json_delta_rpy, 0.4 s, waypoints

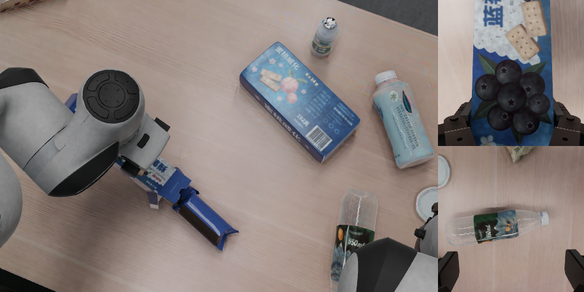R 321 -246 303, -2 1 -100, -100 -2 2, 85. L 378 255 119, 4 20 -98, -97 23 0, 50. Camera 151 -25 1252, 24 9 -97, 34 -94 0

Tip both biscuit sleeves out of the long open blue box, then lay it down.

{"left": {"position": {"x": 15.6, "y": 60.0, "z": 0.7}, "rotation": {"roll": 0.0, "pitch": -0.1, "yaw": -0.1}, "grip": 0.12}}
